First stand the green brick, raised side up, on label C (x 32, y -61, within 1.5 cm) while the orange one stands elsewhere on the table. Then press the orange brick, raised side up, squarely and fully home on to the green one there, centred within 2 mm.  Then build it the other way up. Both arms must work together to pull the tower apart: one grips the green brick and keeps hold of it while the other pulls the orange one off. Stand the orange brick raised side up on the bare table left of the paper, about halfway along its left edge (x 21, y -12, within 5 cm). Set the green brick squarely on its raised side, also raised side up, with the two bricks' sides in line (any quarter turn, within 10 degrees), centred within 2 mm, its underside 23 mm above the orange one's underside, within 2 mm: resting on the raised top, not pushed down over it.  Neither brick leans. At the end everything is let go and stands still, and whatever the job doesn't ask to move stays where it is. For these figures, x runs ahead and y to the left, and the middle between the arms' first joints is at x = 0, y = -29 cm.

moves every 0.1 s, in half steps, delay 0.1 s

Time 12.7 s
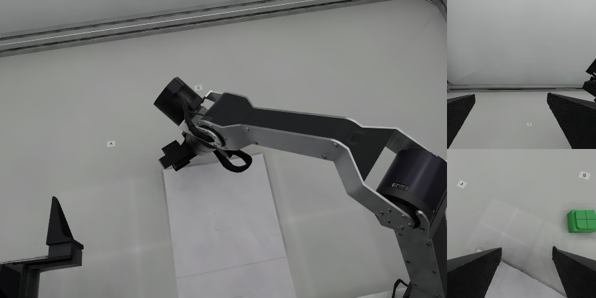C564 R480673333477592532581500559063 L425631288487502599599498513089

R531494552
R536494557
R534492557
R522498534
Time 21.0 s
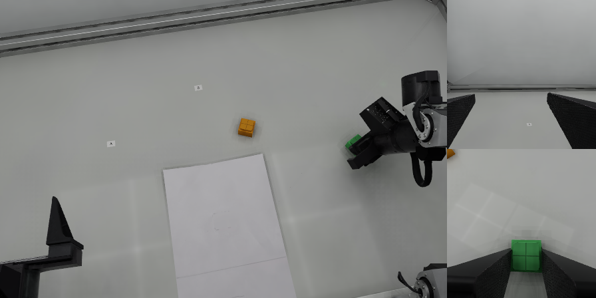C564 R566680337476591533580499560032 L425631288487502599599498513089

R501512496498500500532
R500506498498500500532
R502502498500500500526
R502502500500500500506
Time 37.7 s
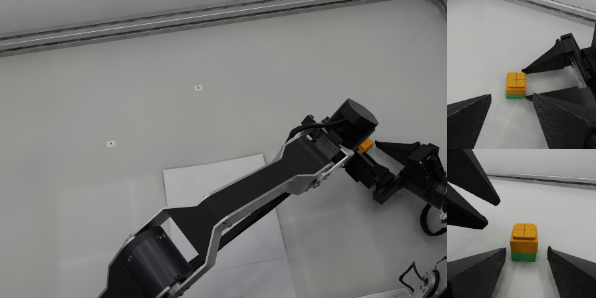C564 R571676333445542572579498561052 L560666328556570545562500422052

R500510490504500509500 L508504501
R499510496 L504500499
R496504499 L503500496
L503502496
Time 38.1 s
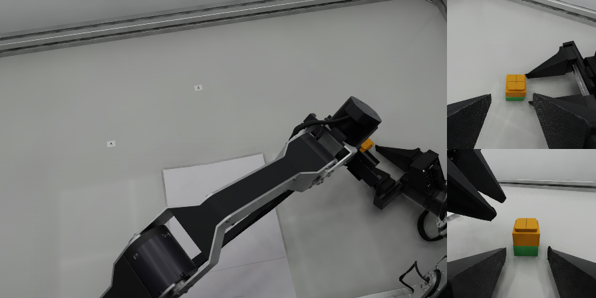C564 R571677332443537574579500561052 L561666329555570545562500422052

L501504496
L501502496
L501504496
L501504496
L501504496
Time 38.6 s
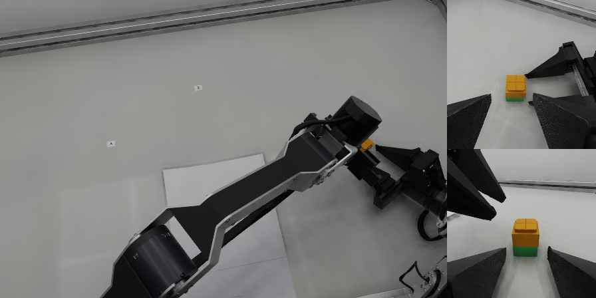C564 R571677332443536574579500561052 L561666329555570544562500422052

L501504496
L501504496
L501504496
L501504496
L503502496
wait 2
L500504498
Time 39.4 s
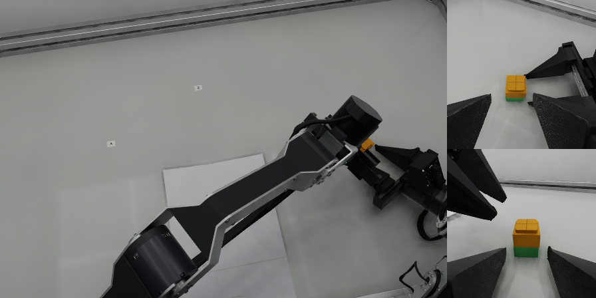C564 R571677332443536574579500561052 L561666329555570544562500422052

L500506498
L500504498
hold
hold
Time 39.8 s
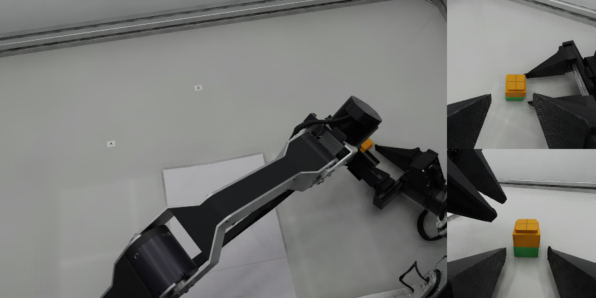C564 R571677332443536574579500561052 L561666329555571544562500422052

hold
R497502504 L509510504
R495504507 L519518509
R490508508 L525528517500502500500
R490510510 L529528519
R490510510 L529518517
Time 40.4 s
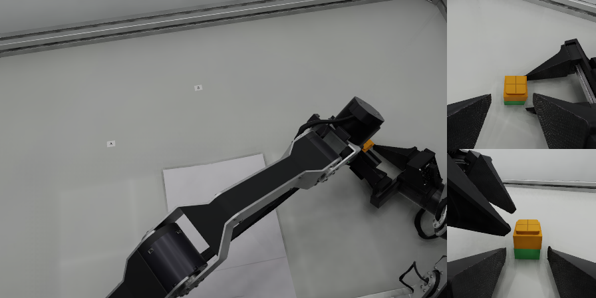C564 R570678333443536574579500561052 L564671331555571543562500421052

R492508509 L527510517503502496500
R493506507500500500493 L522504512503502496492
R495506507500502500493 L517500509500502498492
R497504504500500498460 L509500506500502498460
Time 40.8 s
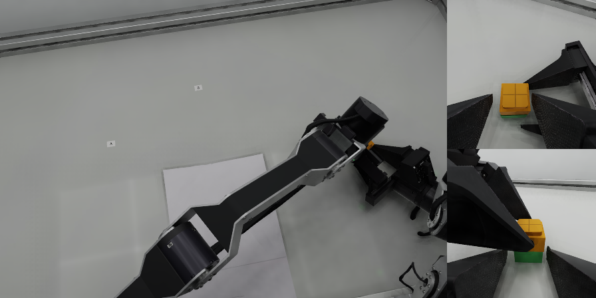C564 R568679334443536574579500561047 L568675334556571543561500421047

R500502502498500500460 L506496503502500498460
R502500502500500500469 L502496500502500500469
R502502502500500498469 L500496502500500500470
R502500502500500498470 L502496502500500498470
